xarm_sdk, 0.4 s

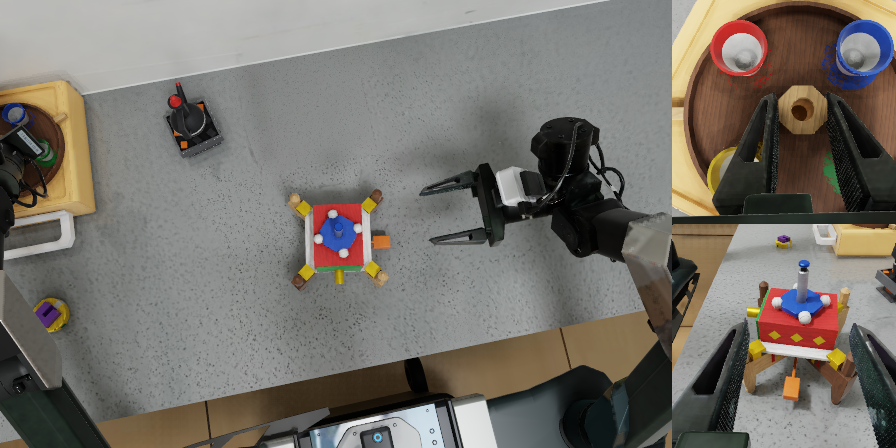R 331 -136 190, 3 99 -10, 100 -3 0, 59. L 582 466 112, 63 31 -71, 45 -90 0, 27. Camera 199 27 902, 20 -4 -98, -20 -98 0
right.set_servo_cartesian([330.8, -136.1, 189.9, 179.0, -84.2, 89.5])
right.set_gripper_position(562)
left.set_servo_cartesian([582.1, 465.5, 111.7, 179.8, -44.4, 26.6])
left.set_gripper_position(258)

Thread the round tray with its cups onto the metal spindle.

right.set_servo_cartesian([331.2, -136.1, 187.7, 185.0, -84.1, 83.6])
right.set_gripper_position(570)
left.set_servo_cartesian([570.5, 443.2, 152.9, 180.2, -44.3, 22.9])
left.set_gripper_position(0)
